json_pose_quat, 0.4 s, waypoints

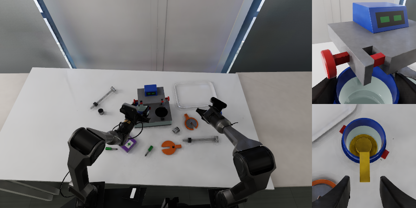R 371 -274 107, 42 -28 -87, -55 -84 0, 36. L 416 98 135, 91 -37 -20, -37 -93 3, 70. Camera -107 9 960, 55 1 -84, 4 -100 1
{"right": {"position": [0.371, -0.274, 0.107], "rotation": [0.076, 0.926, -0.276, 0.248], "gripper": 0.036}, "left": {"position": [0.416, 0.098, 0.135], "rotation": [0.130, 0.762, -0.137, 0.619], "gripper": 0.070}}

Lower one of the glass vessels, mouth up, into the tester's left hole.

{"left": {"position": [0.415, 0.098, 0.133], "rotation": [0.132, 0.742, -0.140, 0.642], "gripper": 0.058}}
